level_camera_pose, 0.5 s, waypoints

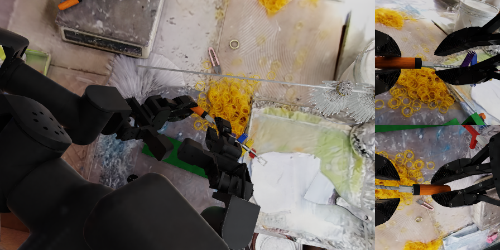R 78 1028 162, -8 74 67, 50 -55 67, 29. L 8 1032 219, 71 64 28, -43 71 -56, 20. Camera 1229, 0 99 16, 100 0 0
R520757291492574567550445567029 L502758305571564528457571444020

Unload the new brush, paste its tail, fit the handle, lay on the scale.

R531767248470567568574471561030 L475757328561573531474556421000
